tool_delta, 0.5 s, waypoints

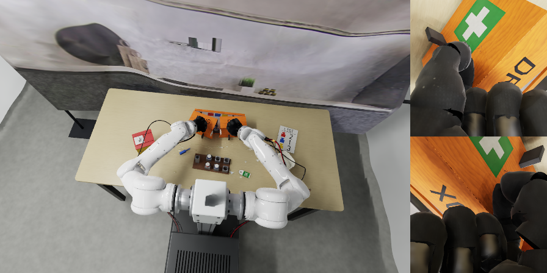R 183 1257 672, 0 100 0, 35 0 -94, 0, tips -23 -159 178, -12 -157 174, -25 -129 97, -21 -133 86, 2 -125 79. L -14 1258 687, -1 100 0, 54 0 84, 0, tips -14 146 193, -7 145 184, -20 121 109, -9 124 99, -1 122 84. Camera 1372, 1 89 46, 100 -1 0

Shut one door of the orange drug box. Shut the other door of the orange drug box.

R489486491501501496500i500500500m500500500l500500500 L479539499500499508500t503498500i501497498r500500500
